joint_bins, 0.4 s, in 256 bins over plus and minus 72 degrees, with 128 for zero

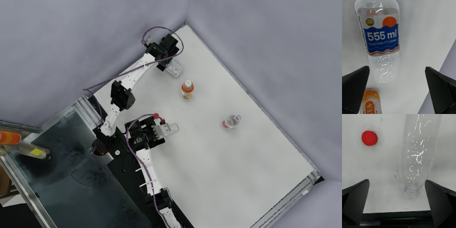R joints 73 143 142 -75 28 84, 213 183 93, 52 4 -86, -22 -96 -18, 92. L joints 12 138 138 -68 -14 -88, 537 430 115, 29 32 -90, 92 16 35, 91. Camera 223 27 1247, 11 14 -98, 77 -63 0

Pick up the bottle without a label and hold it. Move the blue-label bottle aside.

128 127 126 130 128 127 255 128 128 129 128 128 128 255
